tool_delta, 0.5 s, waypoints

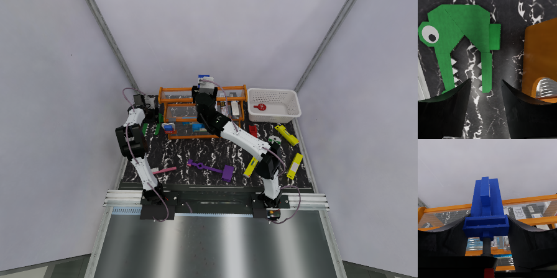R -29 582 590, 0 1 100, 100 9 0, 58. L -373 900 641, 7 85 52, 100 -4 -6, 52. Camera 975, -1 87 49, 100 1 0

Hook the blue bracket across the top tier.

R475496526499494494459 L497498511505499502499
